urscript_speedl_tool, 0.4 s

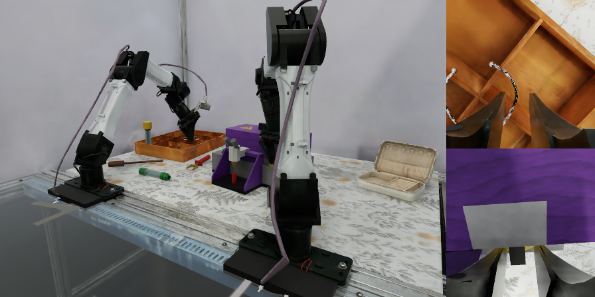R 155 259 851, 27 93 27, 71 -1 -70, 25. L -135 286 1268, 58 81 8, 13 0 -99, 23. Camera 350, 0 26 97, 100 1 0

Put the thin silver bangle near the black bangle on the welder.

speedl(in_tool([0.001, 0.000, -0.032, 0.03, 0.00, -0.04]), a=5) # right
rq_move(186) # right
speedl(in_tool([-0.004, 0.001, 0.005, 0.00, 0.00, 0.00]), a=5) # left
rq_move(199) # left
